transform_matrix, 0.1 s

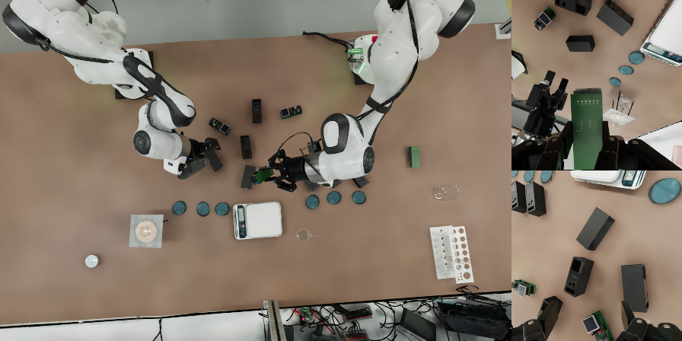R 359 -188 195, -3 46 -89, 36 -82 -44, 74. L 472 10 369, 0 -74 -67, 92 27 -30, 34. Camera 584 -39 1525, -11 1 -99, 7 100 0
right matrix: 0.932 0.361 -0.032 0.359 0.334 -0.822 0.460 -0.188 0.140 -0.440 -0.887 0.195; gripper: 0.074
left matrix: -0.401 0.916 -0.001 0.472 0.616 0.269 -0.740 0.010 -0.678 -0.297 -0.672 0.369; gripper: 0.034

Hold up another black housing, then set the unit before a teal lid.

right matrix: 0.912 0.410 -0.013 0.342 0.400 -0.883 0.247 -0.205 0.090 -0.231 -0.969 0.157
left matrix: -0.210 0.976 0.058 0.464 0.736 0.197 -0.648 -0.005 -0.644 -0.093 -0.759 0.376; gripper: 0.000
